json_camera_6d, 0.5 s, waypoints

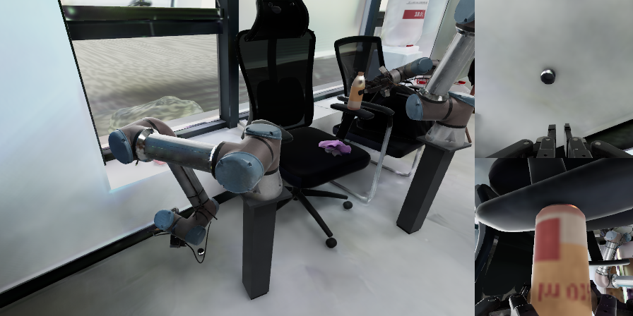R 638 -359 1394, -94 34 9, 9 48 -87, 65. L -233 361 1260, 15 42 89, -99 1 16, 12. Camera 1095, 0 -88 -48
{"right": {"position": [0.638, -0.359, 1.394], "rotation": [0.342, 0.809, 0.478, 0.087, 0.479, -0.874], "gripper": 0.065}, "left": {"position": [-0.233, 0.361, 1.260], "rotation": [-0.057, 0.907, -0.416, -0.987, 0.012, 0.161], "gripper": 0.012}}

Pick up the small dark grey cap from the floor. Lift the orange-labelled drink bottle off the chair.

{"right": {"position": [0.638, -0.359, 1.394], "rotation": [0.341, 0.810, 0.478, 0.087, 0.479, -0.874], "gripper": 0.024}, "left": {"position": [-0.205, 0.469, 1.298], "rotation": [-0.170, 0.935, -0.310, -0.972, -0.107, 0.211], "gripper": 0.060}}
